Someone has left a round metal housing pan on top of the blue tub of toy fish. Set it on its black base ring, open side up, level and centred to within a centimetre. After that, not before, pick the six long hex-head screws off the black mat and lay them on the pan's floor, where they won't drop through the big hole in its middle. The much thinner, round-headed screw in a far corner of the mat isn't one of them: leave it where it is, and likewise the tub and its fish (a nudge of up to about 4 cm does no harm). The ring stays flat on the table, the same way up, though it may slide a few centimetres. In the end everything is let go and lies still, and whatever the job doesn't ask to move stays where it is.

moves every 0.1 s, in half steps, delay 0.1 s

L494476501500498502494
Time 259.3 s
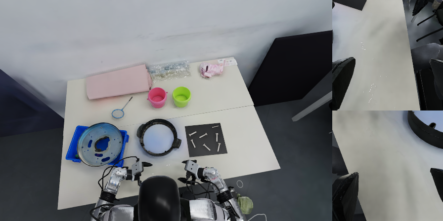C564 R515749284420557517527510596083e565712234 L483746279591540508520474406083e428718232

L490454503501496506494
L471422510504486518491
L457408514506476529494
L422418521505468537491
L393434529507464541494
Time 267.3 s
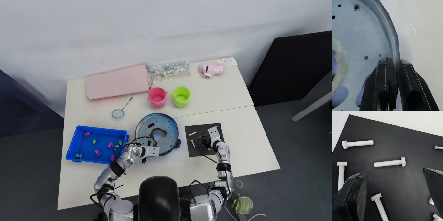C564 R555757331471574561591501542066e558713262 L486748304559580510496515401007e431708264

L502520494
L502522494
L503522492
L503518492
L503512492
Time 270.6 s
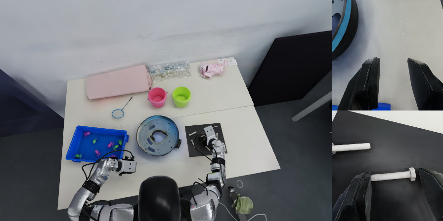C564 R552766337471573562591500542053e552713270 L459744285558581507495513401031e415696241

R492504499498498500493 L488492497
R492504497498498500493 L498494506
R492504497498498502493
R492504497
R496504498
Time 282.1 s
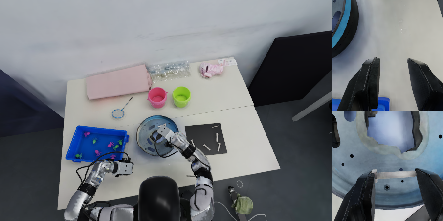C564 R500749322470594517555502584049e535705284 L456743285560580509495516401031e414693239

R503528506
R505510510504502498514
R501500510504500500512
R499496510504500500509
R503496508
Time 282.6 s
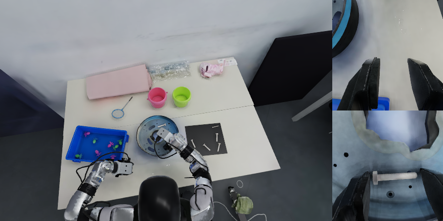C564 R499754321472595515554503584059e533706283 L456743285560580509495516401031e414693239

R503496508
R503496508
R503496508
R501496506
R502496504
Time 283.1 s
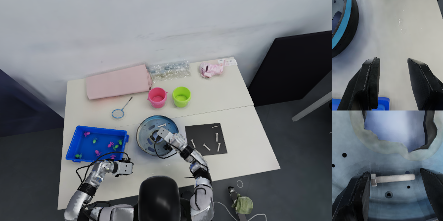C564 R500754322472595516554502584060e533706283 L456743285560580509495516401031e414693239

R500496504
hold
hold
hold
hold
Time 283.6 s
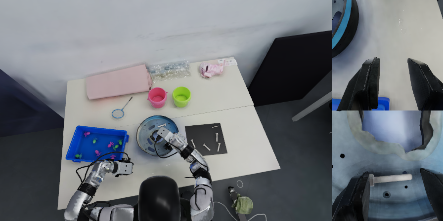C564 R500754322472595517555501584060e534706283 L456743285560580509495516401031e414693239

R502474500
R504448502502502502500
R542436524509518507500
R577442543515534513500
R620464552521548514494
R636482552523554512494
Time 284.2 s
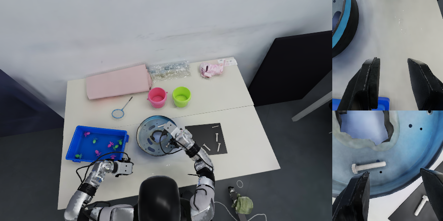C564 R510744328473592527566497575059e540704283 L456743285560580509495516401031e414693239

R645490538524556506491
R648488529524558504494
R647502512522558502490
R646516506520560500493
R639536500518560500490
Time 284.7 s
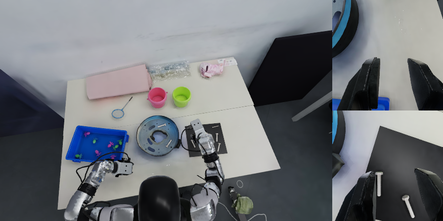C564 R541746332487587548591492540045e550710274 L456743285560580509495516401031e414693239

R635552493516560499493
R619558488512552499490
R607550491510546499493
R581538497508534499495
R562534499506526499500
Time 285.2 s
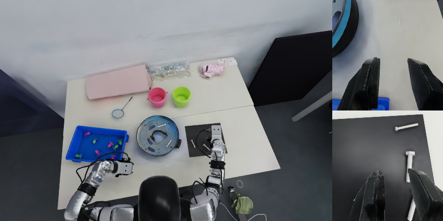C564 R565756330508581557600490500032e551717266 L456743285560580509495516401031e414693239

R536520497504514498500
R518510498
R506500501
R502504496
R500504496
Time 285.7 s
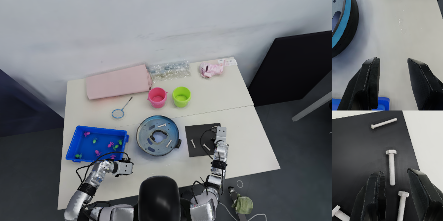C564 R571759330513580559599491491031e551717266 L456743285560580509495516401031e414693239

hold
hold
hold
hold
hold
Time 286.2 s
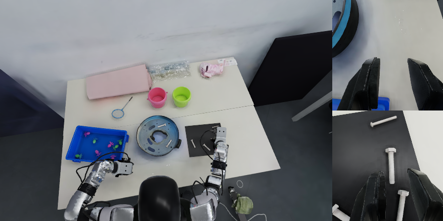C564 R571760330513580558599490491031e551717266 L456743285560580509495516401031e414693239

hold
hold
R503514506
R505530510
R505536510
R503530508
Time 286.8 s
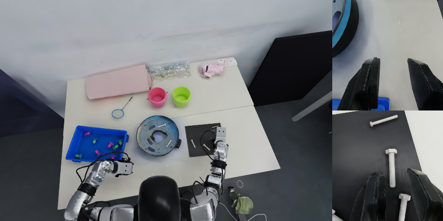C564 R572763331513580559599490491031e550717266 L456743285560580509495516401031e414693239

R498520506498498500487
R496512504498498500487
R496506502500498500475
R498502500500500500481
R498502500500500500493
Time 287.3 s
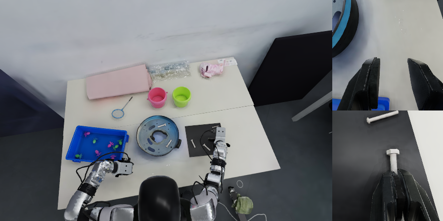C564 R572765332514580559599490491007e550716268 L456743285560580509495516401031e414693239

R496502500498500500493
R498502500498500500493
hold
hold
hold
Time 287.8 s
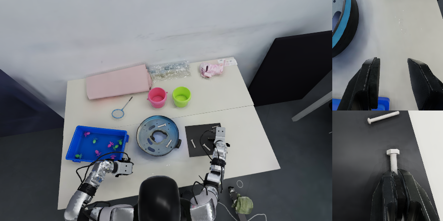C564 R572765332514580559599489491007e550716268 L456743285560580509495516401031e414693239

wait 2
R496478498
R494456499502500500493
R469428507506496502493
R448412516512492503493
R416408519512490505493
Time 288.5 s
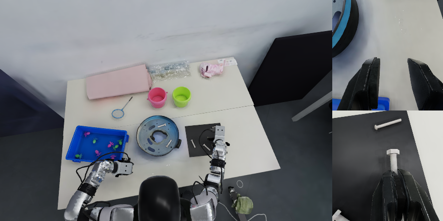C564 R569759332513580559599489493007e549716268 L456743285560580509495516401031e414693239

R394414519511490507493
R378426520507490507493
R374436521508488505493
R370462519504488504493
R372480519502490502493
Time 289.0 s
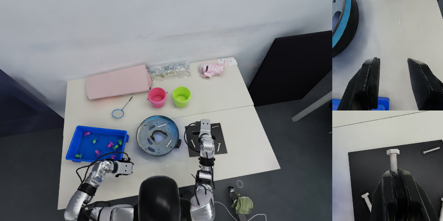C564 R543744337503577564600496501007e539717273 L456743285560580509495516401031e414693239

R370492521498492502493
R370494523496492502493
R372500523496492502493
R373502525496492502493
R400528522494492499493
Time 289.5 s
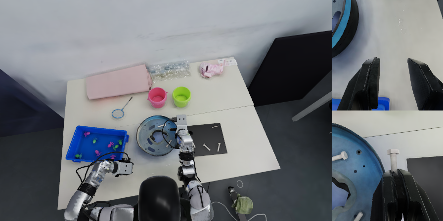C564 R513742341495579562600500509007e520713277 L456743285560580509495516401031e414693239

R422552516494494499493
R461560509
R477548508
R491526509
R496518506
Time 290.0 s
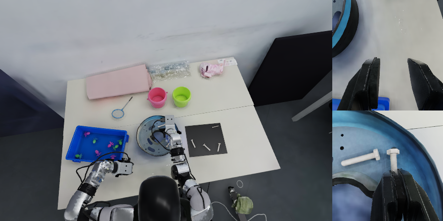C564 R501752343493581558599500512007e514710278 L456743285560580509495516401031e414693239

R498506506504498500514
R498498506504498500512
R498496504502498500510
R498494506
R498494506
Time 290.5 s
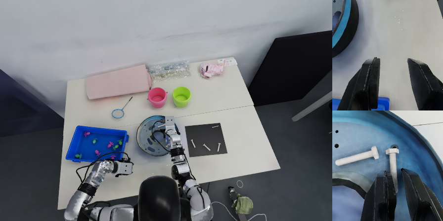C564 R501755343493581558599500511018e514710278 L456743285560580509495516401031e414693239

R496494504
R496494504
R496494504
R496496502
R498496502
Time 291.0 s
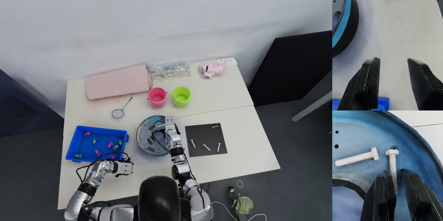C564 R501755343493581558599500512019e514710279 L456743285560580509495516401031e414693239

R498496502
hold
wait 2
R500476500
R502452500502500500500
R530434499506504501500
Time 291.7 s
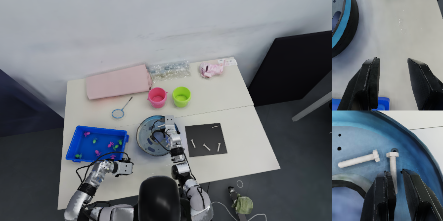C564 R501752344493580559599500512019e515710278 L456743285560580509495516401031e414693239

R559432495508508501500
R597454488510512501500
R622478480508512501500
R631492475508512501500
R627492473508510503500
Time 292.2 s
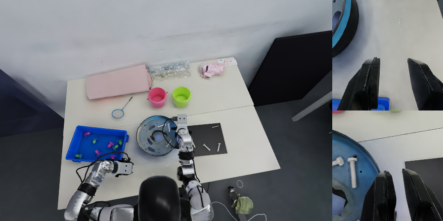C564 R520743342499577564600499504019e522714276 L456743285560580509495516401031e414693239

R623500464504510502506
R626506458500512504506
R623526448494514503506
R619542440492514505500
R613560425484514505500
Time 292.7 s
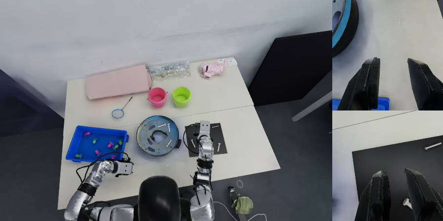C564 R547745333505577564600498495026e539719270 L456743285560580509495516401031e414693239

R609560419482514504500
R594556428479514506505
R584552437481514506505
R566538457488512505500
R555532469494510503500
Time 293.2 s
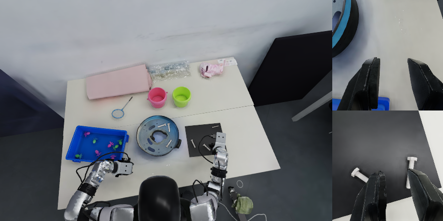C564 R566757318507585552599499488030e551720260 L456743285560580509495516401031e414693239

R538516483498508502500
R525510488498506500500
R519502490
R517502491
R517500491
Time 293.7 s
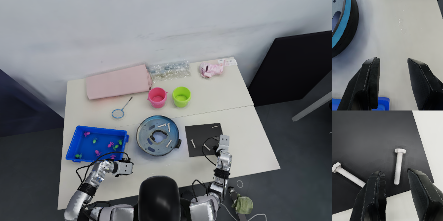C564 R570760316507586551599500486031e553720258 L456743285560580509495516401031e414693239

R515502491
R513502491
R508502495
R504500496
hold
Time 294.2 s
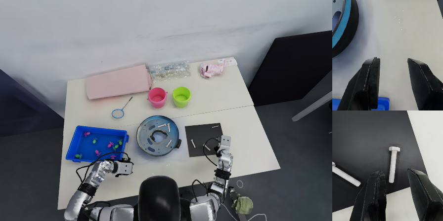C564 R572760315508586550599499485031e553720257 L456743285560580509495516401031e414693239

hold
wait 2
R500510504
R501522508
R501530510
R497532510
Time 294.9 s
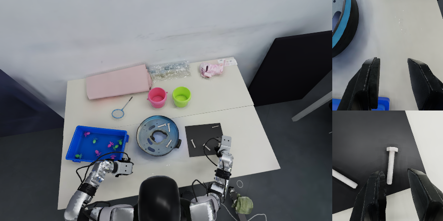C564 R572762315508586550599500484031e553720257 L456743285560580509495516401031e414693239

R497524508
R499518506
R499510506500500498469
R498508504500500498469
R498504502500500498482
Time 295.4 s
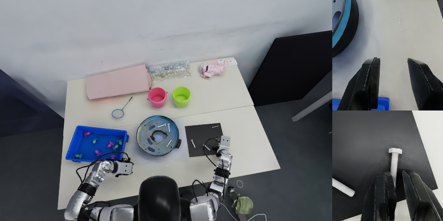C564 R572765317507586551599501484013e552720258 L456743285560580509495516401031e414693239

R500502502498500498493
R500502500498500498493
R500502500498500498493
hold
hold
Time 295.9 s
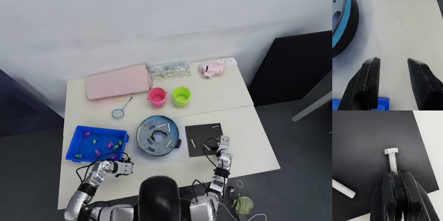C564 R572766317508586551599501484008e552720259 L456743285560580509495516401031e414693239

hold
hold
R496478500502498500493
R492454499504496500493
R464430501512480499493
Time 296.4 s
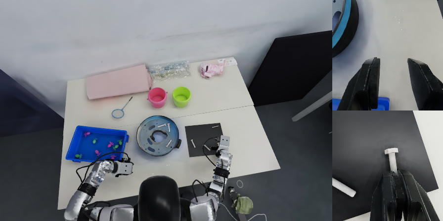C564 R572764317508586550599500484008e552720258 L456743285560580509495516401031e414693239

R440418501520466500493
R400420502524450502493
R375422503526444504493
R361432502524440506493
R356442498520440506493
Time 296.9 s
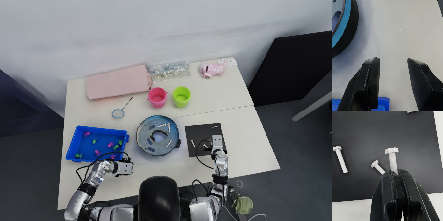C564 R556749317493578562599499512008e554721254 L456743285560580509495516401031e414693239

R350462493513438507493
R348478491507438507493
R344490491502438504493
R344496489498438502493
R347502485490440497493
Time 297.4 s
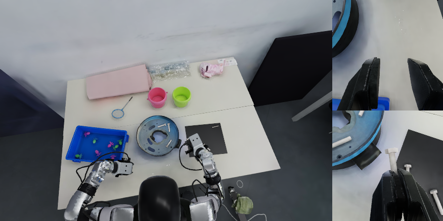C564 R526742318464573559584498554008e551720258 L456743285560580509495516401031e414693239

R351510481485440493493
R353514480479442486493
R357518478477442482493
R383540478480448480493
R411562480482456478493
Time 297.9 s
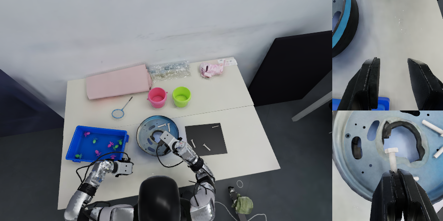C564 R494741318450580533553498585008e540715275 L456743285560580509495516401031e414693239

R451568486487474487493
R474558494493488493493e485494507
R494538499e500500500
R494522498
R492504501500500504514
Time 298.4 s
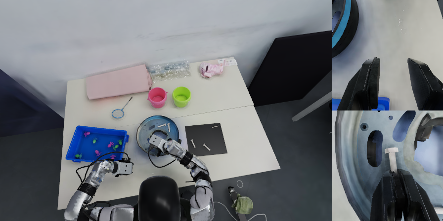C564 R486754315454586519539500592008e534712279 L456743285560580509495516401031e414693239

R496500502498502504513
R496498500498502504510
R494496498
R494496498
R494496498
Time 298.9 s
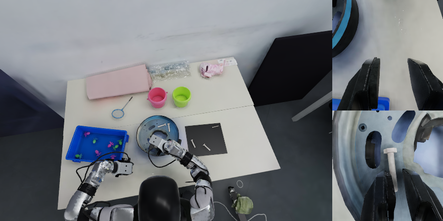C564 R486754316454586520539500592019e535712279 L456743285560580509495516401031e414693239

R496496500
hold
hold
hold
hold
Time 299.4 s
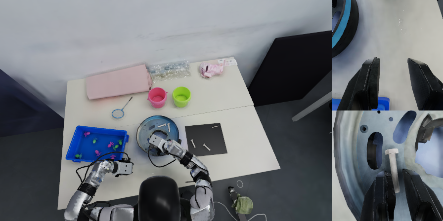C564 R485754315453586519540501592019e535712279 L456743285560580509495516401031e414693239

R500474502
R502450502502500502500
R534430505509512511500
R564426507513526517500
R603448515515540517500
R625466521515544515500
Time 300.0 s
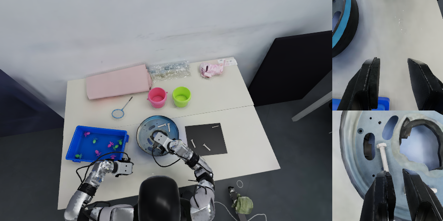C564 R492745316450582527549501587019e541712276 L456743285560580509495516401031e414693239

R642494524515548511506
R638504526515546509506
R624530527513546507507
R620552528512546505500
R604562527508542503505e519512445
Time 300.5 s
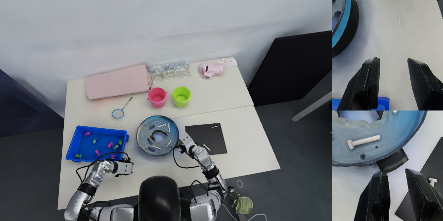C564 R520748318457576548576502565027e554717261 L456743285560580509495516401031e414693239

R592558524508536501500
R567544516506526501500
R551536510504520500500
R530520507504512498500
R518512502502506496500
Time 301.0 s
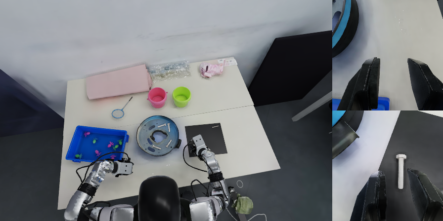C564 R535759321467573559588502547030e556719253 L456743285560580509495516401031e414693239

R510504499
R508504497
R508504497
R508504497
R506502499
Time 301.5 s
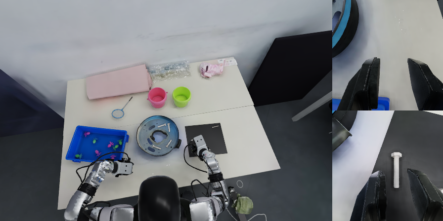C564 R536760321468573560589501545030e556720253 L456743285560580509495516401031e414693239

R504500498
hold
hold
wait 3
R502512504
R501522508
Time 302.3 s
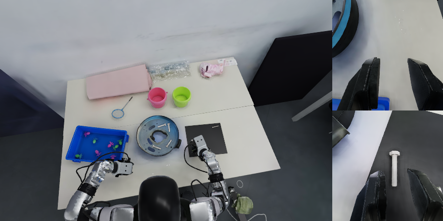C564 R537760321469573560589500545030e556720253 L456743285560580509495516401031e414693239

R499530510
R493530509
R491524507
R492518505
R492510503500498502470
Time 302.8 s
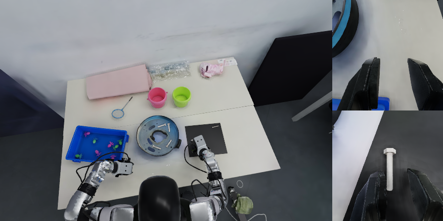C564 R538765323471574561590499544030e554720254 L456743285560580509495516401031e414693239

R492504503500498502470
R492502501500498502482
R492502501500498502493
R492502501500498502493
R492502501500498502493
